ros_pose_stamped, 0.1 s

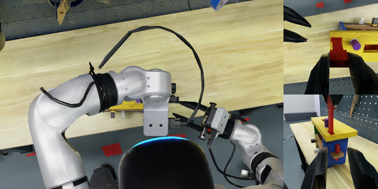R 210 -70 116, 47 88 1, 88 -47 0, 26. L 233 -9 176, 1 -1 -100, 10 99 -1, 24. Camera 103 32 1029, 17 -2 -99, -11 -99 0
right_pose: {position: {x: 0.2099, y: -0.0701, z: 0.1158}, orientation: {x: -0.605, y: -0.361, z: -0.609, w: 0.364}}
right_gripper: {position: 0.0260}
left_pose: {position: {x: 0.2330, y: -0.0093, z: 0.1762}, orientation: {x: 0.052, y: 0.999, z: -0.005, w: 0.005}}
left_gripper: {position: 0.0239}

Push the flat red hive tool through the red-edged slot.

right_pose: {position: {x: 0.2099, y: -0.0701, z: 0.1158}, orientation: {x: -0.606, y: -0.361, z: -0.609, w: 0.363}}
right_gripper: {position: 0.0261}
left_pose: {position: {x: 0.2328, y: -0.0093, z: 0.1664}, orientation: {x: 0.051, y: 0.999, z: -0.005, w: 0.004}}
left_gripper: {position: 0.0000}
